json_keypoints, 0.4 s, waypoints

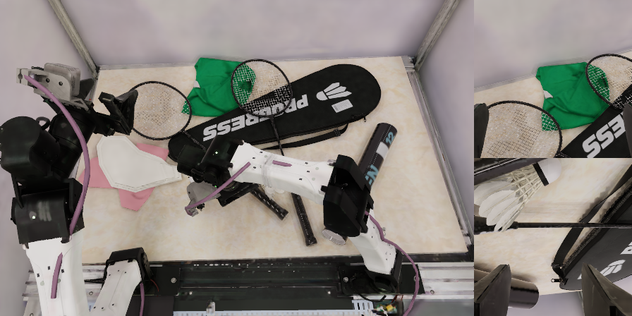R 235 25 139, 31 -12 -94, 85 47 22, 42. L 256 271 471, 96 -29 8, -28 -96 -3, 86. Camera -158 20 953, 48 3 -88, 0 -100 -4
{"right": {"points": [197.8, 39.7, 252.2, 208.9, 10.6, 132.2, 261.6, 39.7, 145.9]}, "left": {"points": [141.6, 305.3, 461.9, 241.2, 220.3, 469.1, 271.3, 321.6, 472.7]}}

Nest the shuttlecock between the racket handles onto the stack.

{"right": {"points": [232.4, 0.8, 239.5, 214.4, -10.4, 117.6, 274.6, -12.9, 124.0]}, "left": {"points": [141.6, 305.3, 461.9, 241.1, 220.0, 469.3, 271.3, 322.1, 473.0]}}
